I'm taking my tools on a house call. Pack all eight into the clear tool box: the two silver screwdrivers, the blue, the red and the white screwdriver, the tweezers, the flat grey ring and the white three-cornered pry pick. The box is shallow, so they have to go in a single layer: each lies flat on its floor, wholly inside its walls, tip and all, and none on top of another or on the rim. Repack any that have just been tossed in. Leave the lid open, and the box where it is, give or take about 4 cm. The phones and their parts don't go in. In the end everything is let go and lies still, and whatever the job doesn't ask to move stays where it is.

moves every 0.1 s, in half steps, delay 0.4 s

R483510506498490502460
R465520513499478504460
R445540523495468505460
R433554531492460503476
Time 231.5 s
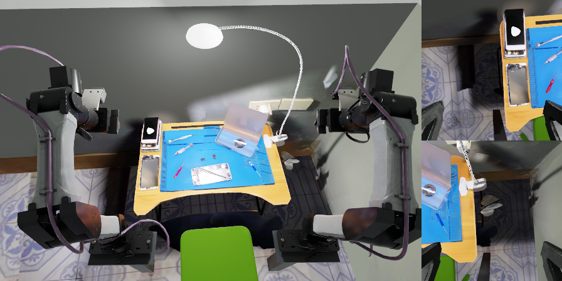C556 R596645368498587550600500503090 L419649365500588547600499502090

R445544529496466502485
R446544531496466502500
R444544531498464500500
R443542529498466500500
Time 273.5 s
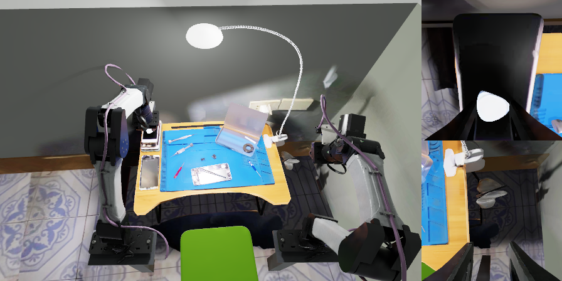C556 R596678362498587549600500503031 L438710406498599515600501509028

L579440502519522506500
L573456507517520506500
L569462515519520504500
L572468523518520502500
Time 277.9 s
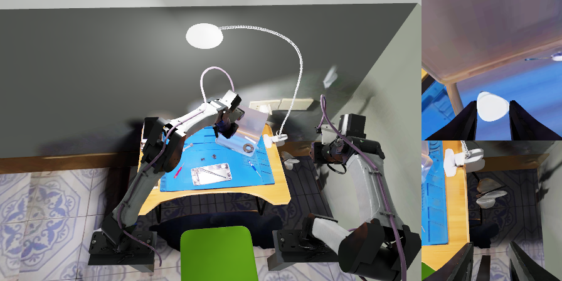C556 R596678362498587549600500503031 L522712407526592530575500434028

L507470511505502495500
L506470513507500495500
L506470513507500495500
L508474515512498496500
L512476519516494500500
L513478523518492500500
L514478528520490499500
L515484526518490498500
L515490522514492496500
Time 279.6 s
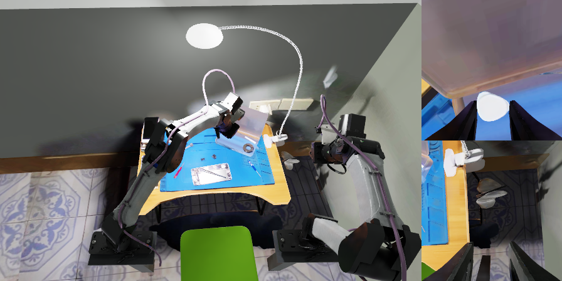C556 R596678362498587549600500503031 L523714411523590537578506437028

L507490507501500494500
L507488507
L507486507
L505484509
L505482509503500496500
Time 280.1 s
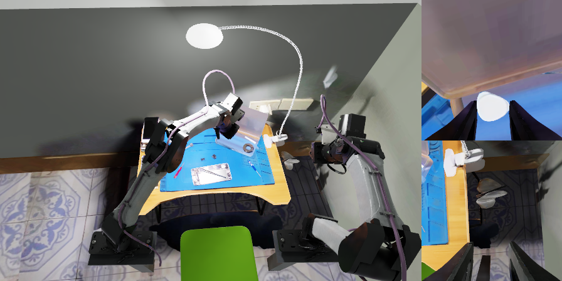C556 R596678362498587549600500503031 L523715411523590537578506437028

L505482509503500496500
L505482509503500496500
L505482509503500496500
L505482509503500496500
L503482510505498495500
L503482510505498495500
L503482510505498495500
L504480512505500495500
L503480510
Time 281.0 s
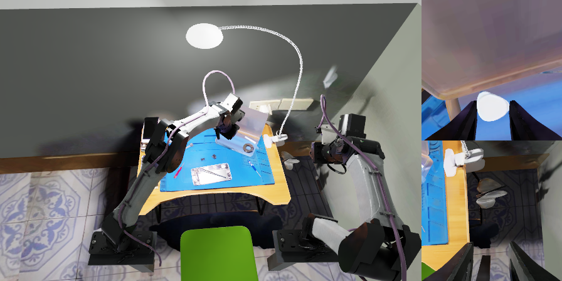C556 R596678362498587549600500503031 L523716410524590536577505437028

L503480510
L503480510
L503480510504498498514
L503480510504498498507
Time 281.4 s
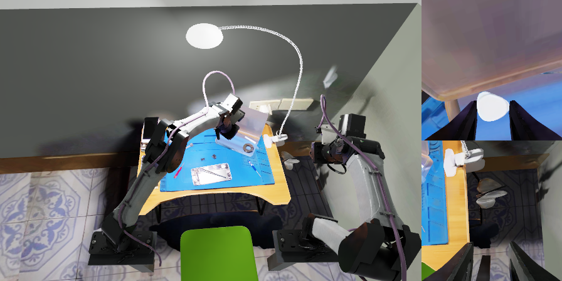C556 R596678362498587549600500503031 L523716410524590536578505437028

L503480510
L503480508
L503480510
L503482508
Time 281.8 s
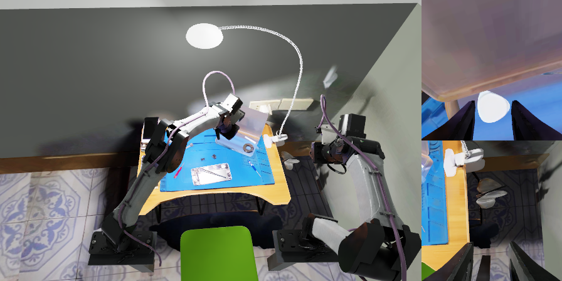C556 R596678362498587549600500503031 L523716411525590536577504437035

L503482508
L503460508505500495500
L505436507509500493500
L507420507513500490500
L507406509515500488500
L497378506515504488500
L487358506513506490500
L456384500509514493500
L429414495505522495500
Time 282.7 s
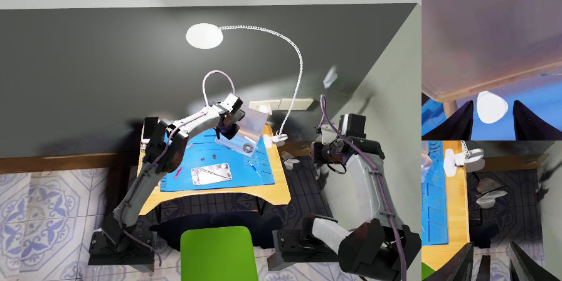C556 R596678362498587549600500503031 L523715411525590537577504437035

L416444491504524498500
L414458493504528498500
L425462494507534495500
L434458490509536495500
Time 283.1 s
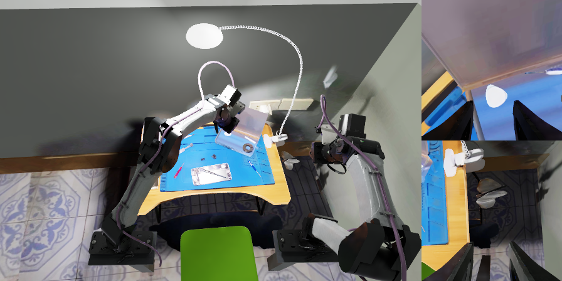C556 R596678362498587549600500503031 L521703411529588539576504435035

L436452488509536493500
L436450488509536493500
L431454485505538493500
L454458486505530495500
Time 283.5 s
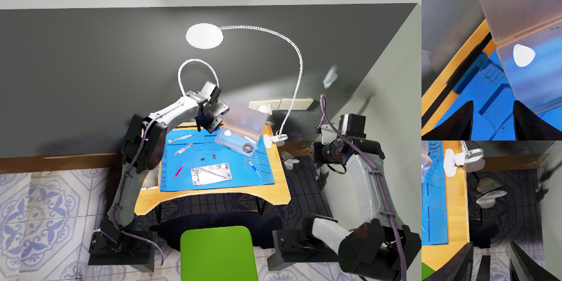C556 R596678362498587549600500503031 L504704408530590531569502428035

L451466482505530495500
L444472475503534496500
L438474472501534496500
L437496484503530496500
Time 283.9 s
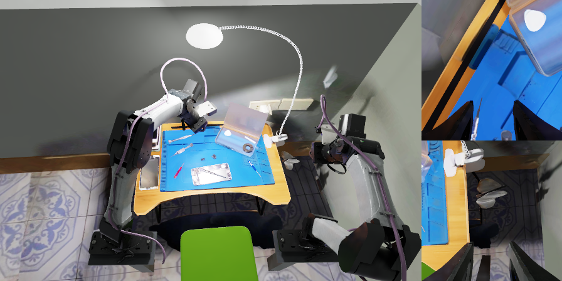C556 R596678362498587549600500503031 L492703408534590526559501419035

L452514488503526496500
L472526485501524496500
L487524494503522494500
L496516499505516493500
